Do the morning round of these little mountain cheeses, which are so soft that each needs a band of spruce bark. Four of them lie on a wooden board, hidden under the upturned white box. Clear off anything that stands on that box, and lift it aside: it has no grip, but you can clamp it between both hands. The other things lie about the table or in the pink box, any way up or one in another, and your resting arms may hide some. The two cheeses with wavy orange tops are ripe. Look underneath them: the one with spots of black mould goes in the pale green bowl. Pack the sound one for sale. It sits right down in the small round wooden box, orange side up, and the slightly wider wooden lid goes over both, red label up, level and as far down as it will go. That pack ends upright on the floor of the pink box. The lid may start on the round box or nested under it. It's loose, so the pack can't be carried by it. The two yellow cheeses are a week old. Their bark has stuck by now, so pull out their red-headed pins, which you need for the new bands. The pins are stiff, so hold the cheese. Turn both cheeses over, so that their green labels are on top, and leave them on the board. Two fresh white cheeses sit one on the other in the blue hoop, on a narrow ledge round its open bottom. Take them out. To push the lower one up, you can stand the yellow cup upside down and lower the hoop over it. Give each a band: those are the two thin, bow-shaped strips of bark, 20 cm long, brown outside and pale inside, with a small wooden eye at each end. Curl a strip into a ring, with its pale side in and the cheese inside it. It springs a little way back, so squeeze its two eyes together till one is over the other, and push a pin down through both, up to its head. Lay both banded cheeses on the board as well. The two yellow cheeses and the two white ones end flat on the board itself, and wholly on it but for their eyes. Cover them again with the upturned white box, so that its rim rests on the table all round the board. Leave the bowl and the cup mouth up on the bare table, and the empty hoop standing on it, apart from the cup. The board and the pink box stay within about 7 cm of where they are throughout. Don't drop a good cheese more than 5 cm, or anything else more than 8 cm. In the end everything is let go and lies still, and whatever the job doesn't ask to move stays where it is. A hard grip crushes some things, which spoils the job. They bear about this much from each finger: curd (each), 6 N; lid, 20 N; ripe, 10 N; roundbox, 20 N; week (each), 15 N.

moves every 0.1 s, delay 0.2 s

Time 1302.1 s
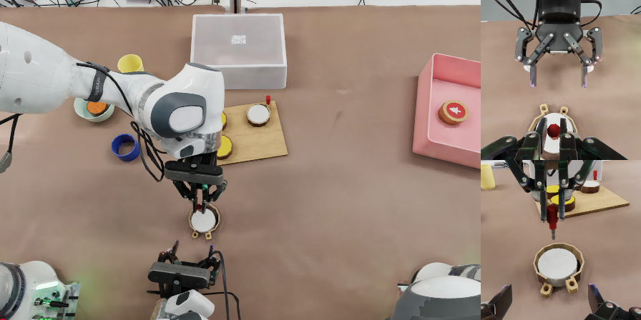C568 R468706273510557581599500488084e555592222 L471692290492576436401500512014e390568292

R505500499
R505500498
R505500498
R503500498
R502500499
hold
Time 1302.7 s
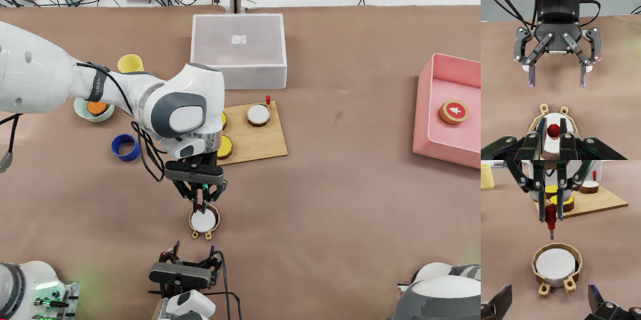C568 R469706273510557581599500488084e555592222 L471693290492576436401500512014e390568292

hold
hold
hold
hold
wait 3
